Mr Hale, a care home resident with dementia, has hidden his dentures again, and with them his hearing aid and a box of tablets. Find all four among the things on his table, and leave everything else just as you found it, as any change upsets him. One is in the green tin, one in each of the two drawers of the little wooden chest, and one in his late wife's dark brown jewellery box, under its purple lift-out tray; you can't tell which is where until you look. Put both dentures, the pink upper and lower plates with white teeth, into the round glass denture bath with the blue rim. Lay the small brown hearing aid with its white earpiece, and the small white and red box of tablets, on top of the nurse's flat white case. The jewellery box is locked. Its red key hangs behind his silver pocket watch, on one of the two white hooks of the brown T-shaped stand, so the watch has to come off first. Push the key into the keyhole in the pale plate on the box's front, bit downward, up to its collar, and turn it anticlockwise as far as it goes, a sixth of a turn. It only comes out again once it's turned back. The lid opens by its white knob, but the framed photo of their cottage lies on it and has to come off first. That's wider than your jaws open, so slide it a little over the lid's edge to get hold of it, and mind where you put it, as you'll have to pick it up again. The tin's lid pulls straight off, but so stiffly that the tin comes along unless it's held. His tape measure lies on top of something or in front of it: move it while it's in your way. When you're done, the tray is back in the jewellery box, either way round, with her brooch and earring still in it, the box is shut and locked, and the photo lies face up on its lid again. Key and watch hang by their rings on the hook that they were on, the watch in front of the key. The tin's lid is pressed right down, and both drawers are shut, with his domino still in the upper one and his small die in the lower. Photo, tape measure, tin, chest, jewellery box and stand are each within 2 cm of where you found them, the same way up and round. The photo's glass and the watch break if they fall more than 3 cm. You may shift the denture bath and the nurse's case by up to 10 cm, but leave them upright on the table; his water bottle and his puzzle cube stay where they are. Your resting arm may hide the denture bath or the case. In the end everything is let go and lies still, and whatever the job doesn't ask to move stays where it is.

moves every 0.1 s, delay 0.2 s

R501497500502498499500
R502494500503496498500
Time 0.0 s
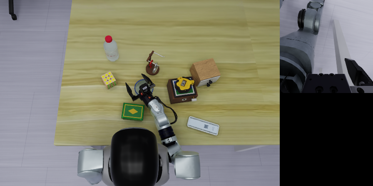C570 R497726354447506584415499447080e538723273 L450811273494592538402502479080e458725255

R504486498508491494500
R506478497511486492500
R508475494513482489500
R508474492512479487500
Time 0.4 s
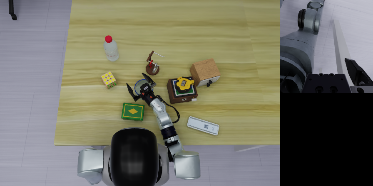C570 R499723353440505580421509439080e542722275 L450811273494592538402502479080e458725255

R511476492511479485500
R514478493509480484500
R519480495505483484500
R523481497503485483500
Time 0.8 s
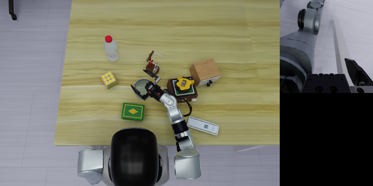C570 R502715350422510561444532423080e552718280 L450811273494592538402502479080e458725255

R530482499500487483500
R534482502498490482500
R542481505494494483500
R548480506491498484500
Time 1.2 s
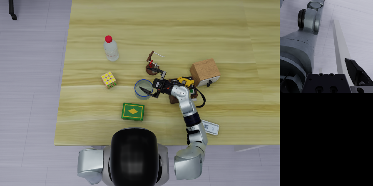C570 R509711348416526547466542416080e561711285 L450811273494592538402502479080e458725255

R558481505485504487500
R564482504480508488500
R567491499476512492500
R566499494473515494500
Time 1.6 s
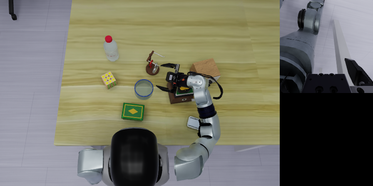C570 R529705348425553538477533409080e570698289 L450811273494592538402502479080e458725255

R553507489476514497500
R542507490481512499500
R527505493488509500500e511484493
R520503496492507500500e509485493
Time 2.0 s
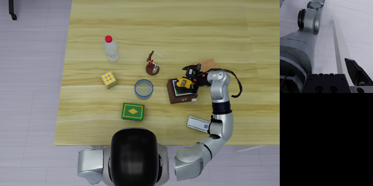C570 R546707345433567531466510406080e575690289 L450811273494592538402502479080e458725255

R509498498497504501500
R503495501500502502500
R504492503502502502500
R504492504502502502500
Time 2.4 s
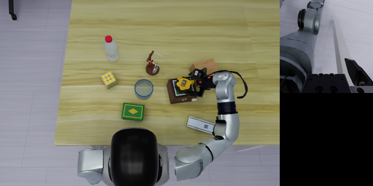C570 R551711342435572526462499408080e577686287 L450811273494592538402502479080e458725255

R504492504502503501500
R504491504503503501500
R503492503502502501500
R502494503
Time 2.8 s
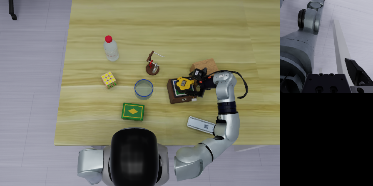C570 R552710342436571527460499408080e577686287 L450811273494592538402502479080e458725255

R501497502
hold
hold
hold
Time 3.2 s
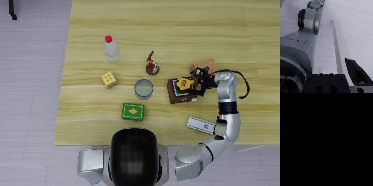C570 R552709343435570529459501409080e577686287 L450811273494592538402502479080e458725255

hold
R498509501
R496518502
R494525502
R494526502
R494526502
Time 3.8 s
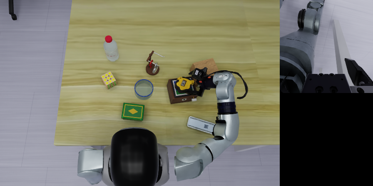C570 R551713343435570529460500408080e577688287 L450811273494592538402502479080e458725255

R495527502
R497519501
R500511500e501499499
R500505499e502496499
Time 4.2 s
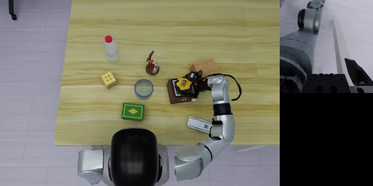C570 R549720344435570529459501409080e576691287 L450811273494592538402502479080e458725255

R499503499
R498502499
hold
hold
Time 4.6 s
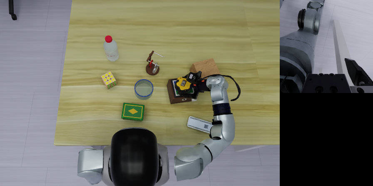C570 R549722344435570529459501409080e576691287 L450811273494592538402502479080e458725255

R500501499500499501470
R500500499500499500470
R501500499500500500482
R501501500500500500482
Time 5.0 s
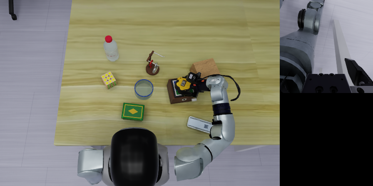C570 R549722344435570529460501408069e576691287 L450811273494592538402502479080e458725255

R500500500500500500482
hold
hold
hold
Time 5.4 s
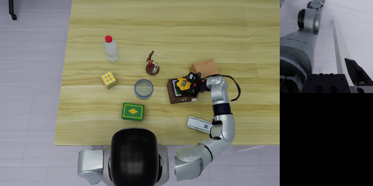C570 R549722344435570529460501408069e576691287 L450811273494592538402502479080e458725255

hold
R500491500
R500481499
R502481506501503501490
R503486512503507502490
R512489526505517503490
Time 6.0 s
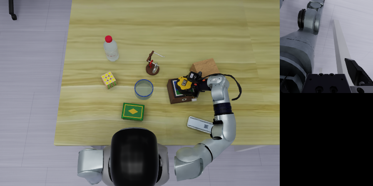C570 R549718344436571530459501409069e576690287 L450811273494592538402502479080e458725255

R519487537506525503490
R529486544506533504490
R537488545505537504490
R542492539503539503490
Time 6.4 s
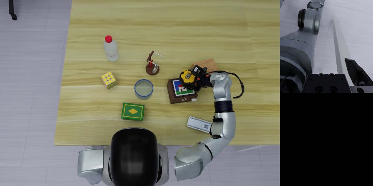C570 R554716353442568545441503420069e575688289 L450811273494592538402502479080e458725255

R544495534501539502490
R542499523499535501490
R539502516497532501490
R532504508496526500490
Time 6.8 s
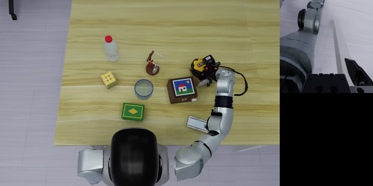C570 R570714366470565570409502459069e572687293 L450811273494592538402502479080e458725255

R524504505496520500490
R515502502497513499490
R509500502498508499490
R504504502500504499490
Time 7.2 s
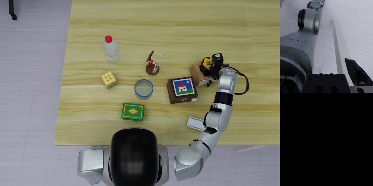C570 R580717367489569571401499486069e570686296 L450811273494592538402502479080e458725255

R501509503
R499512504
R498512505
R499507504
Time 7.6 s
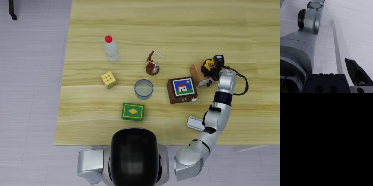C570 R581720366492571570401499490069e569686296 L450811273494592538402502479080e458725255

R499501503
R499499502
R498499502
R499499502
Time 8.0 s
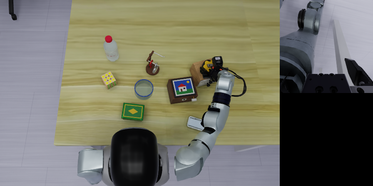C570 R581723367492570571401499490069e569688296 L450811273494592538402502479080e458725255

R499499502
R498499502
hold
hold
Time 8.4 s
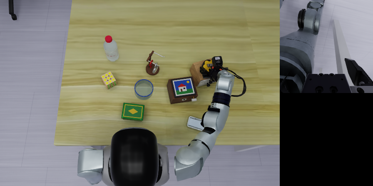C570 R581723367492569571401499490069e569688296 L450811273494592538402502479080e458725255

hold
R499499500500499499514 L495498497500500501500
R500499500500499500512 L490497495501501502500
R500497500500500500510 L479492493503502503500
R502497498 L472488492505504504500
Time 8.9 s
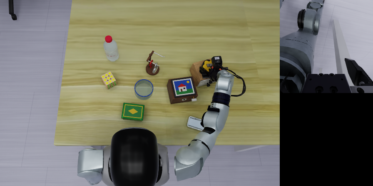C570 R581722368492569572401500489074e569688296 L449811272493592538402502479080e458725254

R502492496 L466481490506507505500
R502486495 L463475489508509505500
R502484494 L464465489510514504500
R500483494 L468458488511518504500
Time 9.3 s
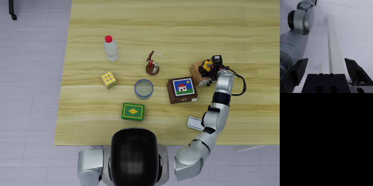C570 R581720367493569572401502489079e569687296 L438806267492590544401497486080e454722246

R500482494 L480452488511521502500
R500481494 L489449489510523500500
R498485496501499501473 L499446490510525499500
R496490499501498500473 L504444490510526499500
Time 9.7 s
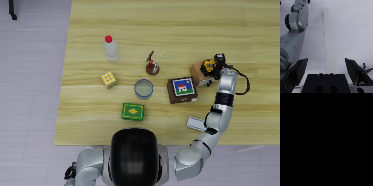C570 R582714365494570572401502489079e571685295 L430791260503585553401497511080e451714234

R493493502502496499484 L510441490510526498500
R493495502502496498500 L513438491510527498500
R488495505504493496500 L516434496512530498500
R483495506505491494500 L517430500514533499500
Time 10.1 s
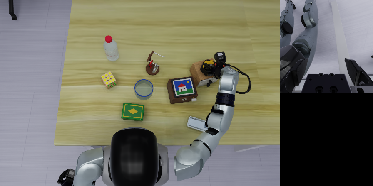C570 R580710366492568573401504485053e571685294 L434772253525579556409499542080e449703223

R478497506506489493500 L514431513517535501500
R476497506506489492500 L510433524520536502500
R473498505506488492500 L504445545523534504500
R471499504506487492500 L499454560525531504500
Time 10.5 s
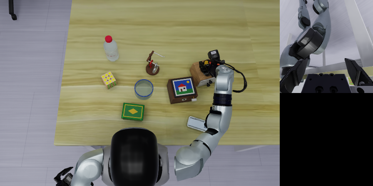C570 R573709368488564576404512475053e571686294 L439751254548570553430494572080e446693219

R470502502506487492500 L497466572524524505500
R469504500506487493500 L496472576522518504500
R468505498506487494500 L498477573517511504500
R467506497506487494500 L500479569514508503500
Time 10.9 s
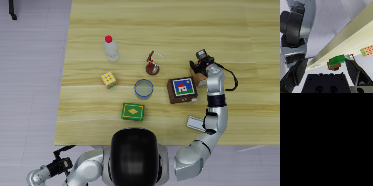C570 R563708370482560578411524461053e570689294 L441737275565558549462468587080e435692226

R467507495506487494500 L505480562511505503500
R467509492505487495500 L506480559510504504500
R467510490505488495500 L509479554509502504500
R467511490505488496500 L510478552509501505500
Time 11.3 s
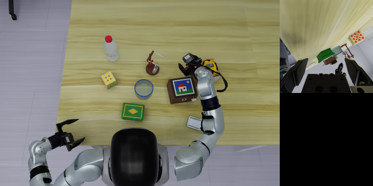C570 R549711369472557578422534447053e569694293 L444729302570550552474450583080e427697240

R469512488506489496500 L513477548509500505500
R472513487506490497500 L515476546510499505500
R474512487505491498500 L517474543511498504460
R477511488505492498500 L519471542511498505460
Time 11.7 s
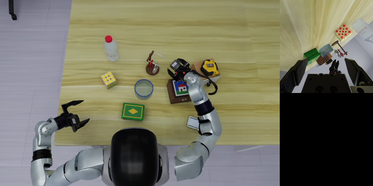C570 R537716365463554576433541438053e568698292 L449722320568546556477440577080e424699250

R482511489505494498500 L521468539512498505460
R485511490505495498500 L522466537514497505460
R489508492504496499500 L521465531515496503465
R493506494503497499500 L520464527516496503481
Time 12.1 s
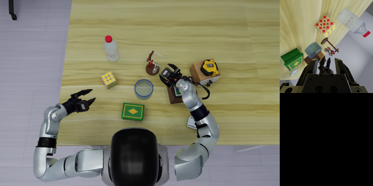C570 R529720361457551575440546435053e567702289 L458712333566540564478430567020e423700260

R496505496 L517466521514497502500
R497505497502500500500 L514468517513497502500
R500504499 L508475511510497501500
R502502500 L505481508508498501500
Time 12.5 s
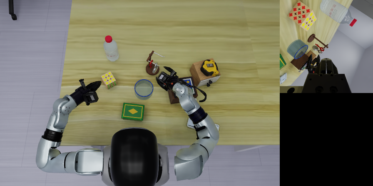C570 R526722359455549575444549434053e567703288 L465702341564531571476420556000e423700266

R502501501 L502486505506499501500
R503502500 L500488503505499501500
R503501501 L499490502504499501500
R503501500 L499489502504499501500
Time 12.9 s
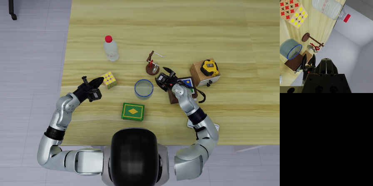C570 R525722359455548575444550434053e567704288 L467700342563528573476418552000e424701268

R503500501 L498490502504499501500
R503500501 L498490502504500501500
L498491502504500500500
L499493502
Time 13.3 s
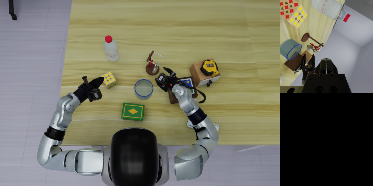C570 R526723359455548575443550434053e567704287 L467700342562528573476418552000e424701268

L499496501
L499498500
hold
hold
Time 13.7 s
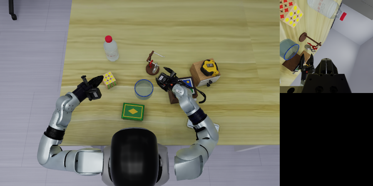C570 R526723359456548576443550435053e567704287 L467697343562525574476416549000e424700269

hold
hold
R497503504
R494506508
R492507511
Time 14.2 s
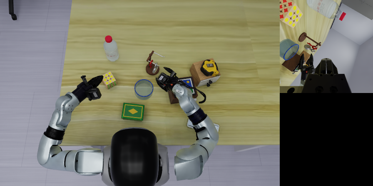C570 R526723360456548576443549435053e567704288 L467697343562525574476416549000e424700268

R491507512
R491507512
R492507512
R492508512
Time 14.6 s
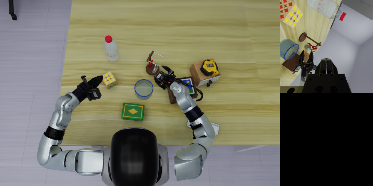C570 R524726364456549575442549435053e563705290 L467698343562525574476416549000e424700268

R492507513
R494504508
R497501504
R498499501
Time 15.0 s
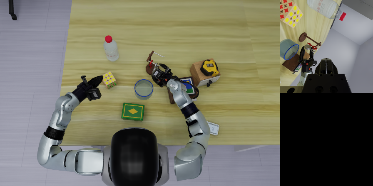C570 R522729368456549575442549435053e560705293 L467698343562525574476416549000e424700268

R497498501
R496497500
R497497500
R497498500
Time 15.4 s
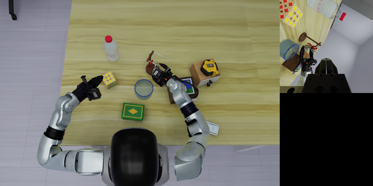C570 R522729368456549575442549435053e559705293 L467698343562525574476416549000e424700268

R498498500
hold
hold
hold
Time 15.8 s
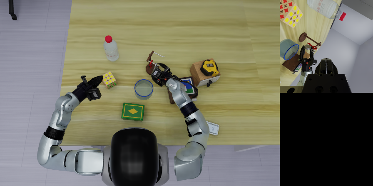C570 R521729368456549576443550435053e559705293 L467698343562525574476416549000e424700268

hold
R500500500500499500476
R500500500500499500476
R500500500499500500487
